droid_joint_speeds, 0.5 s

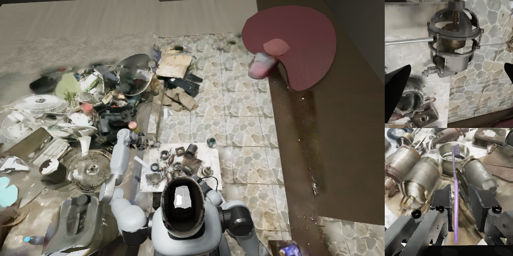R joints -88 71 8 114 0 -23 -10, 366 -18 97, 69 48 -54, 58 -82 1, 21. L joints 18 -58 -1 -64 -141 -3 -75, 648 295 134, 34 -21 -92, 94 1 34, 98. Camera -122 -29 1506, 53 -3 -85, -8 -100 -2

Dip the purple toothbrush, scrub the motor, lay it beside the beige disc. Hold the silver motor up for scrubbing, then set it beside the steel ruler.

[0.03, 0.02, -0.02, -0.26, -0.01, 0.23, 0.01, 0.80, -0.06, -0.20, 0.09, 0.35, 0.08, 0.09, 0.23, 0.00]
